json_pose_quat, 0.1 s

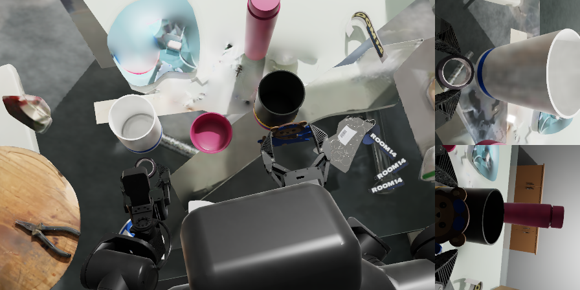R 347 -167 117, 98 -1 -19, 1 -100 9, 84. L 324 168 28, 70 1 -71, 1 -100 0, 49. Camera 94 40 1275, 20 -4 -98, -18 -98 0
{"right": {"position": [0.347, -0.167, 0.117], "rotation": [0.032, 0.770, 0.034, 0.636], "gripper": 0.084}, "left": {"position": [0.324, 0.168, 0.028], "rotation": [0.002, -0.926, -0.004, -0.379], "gripper": 0.049}}

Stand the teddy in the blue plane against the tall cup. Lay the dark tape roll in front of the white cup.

{"right": {"position": [0.348, -0.164, 0.118], "rotation": [0.030, 0.769, 0.033, 0.638], "gripper": 0.067}, "left": {"position": [0.323, 0.168, 0.028], "rotation": [0.001, -0.926, -0.003, -0.378], "gripper": 0.038}}
